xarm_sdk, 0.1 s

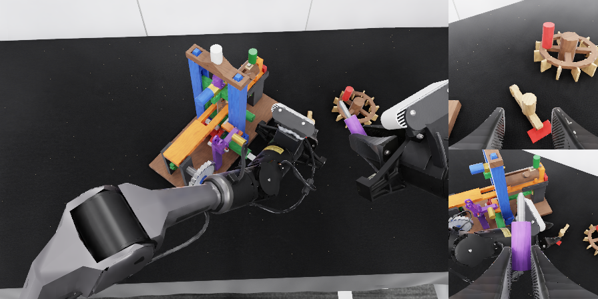R 224 -178 296, 68 41 -61, 51 -86 -2, 14. L 389 -165 44, 71 -54 -45, -61 -79 -3, 38. Camera 2 -3 704, 47 0 -88, -4 -100 -2
right.set_servo_cartesian([224.0, -177.8, 296.0, -178.2, -52.2, 28.9])
right.set_gripper_position(119)
left.set_servo_cartesian([388.7, -164.7, 44.2, -176.6, -63.0, -40.9])
left.set_gripper_position(322)

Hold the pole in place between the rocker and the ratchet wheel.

right.set_servo_cartesian([224.2, -177.7, 295.9, -178.0, -52.2, 28.8])
right.set_gripper_position(0)
left.set_servo_cartesian([397.9, -172.7, 37.4, -177.0, -62.9, -40.5])
left.set_gripper_position(325)
